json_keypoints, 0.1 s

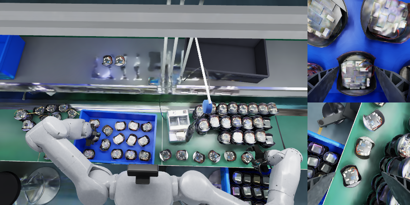R 144 -589 155, 8 21 -97, 92 35 15, 82. L 266 382 25, 0 -1 -100, -100 4 0, 65. Camera 71 -45 1254, 35 2 -94, 2 -100 -1
{"right": {"points": [134.6, -614.2, 272.1, 96.7, -606.9, 147.6, 190.8, -571.2, 162.7]}, "left": {"points": [266.7, 383.0, 144.6, 223.8, 384.1, 24.7, 309.1, 380.6, 24.5]}}

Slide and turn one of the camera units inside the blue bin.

{"right": {"points": [135.7, -616.6, 261.1, 97.5, -614.4, 136.5, 190.0, -574.3, 150.3]}, "left": {"points": [281.0, 383.5, 144.6, 245.9, 384.4, 24.6, 316.0, 381.3, 24.6]}}
